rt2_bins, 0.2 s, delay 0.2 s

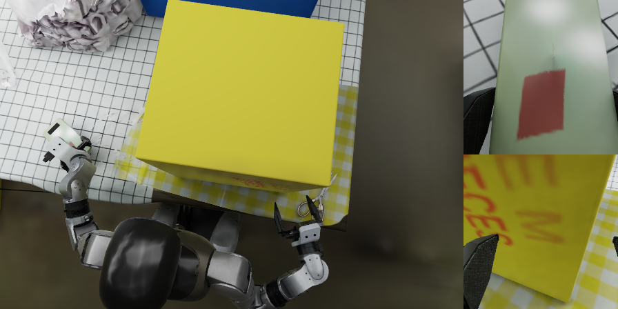R 169 -280 187, 90 36 -24, 37 -93 -3, 82. L 239 412 53, 42 63 -66, 85 -53 2, 79. Camera 148 -114 939, 16 2 -99, 16 -99 1

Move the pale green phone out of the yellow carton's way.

0 128 128 128 128 128 128 0 113 161 126 128 127 148 64
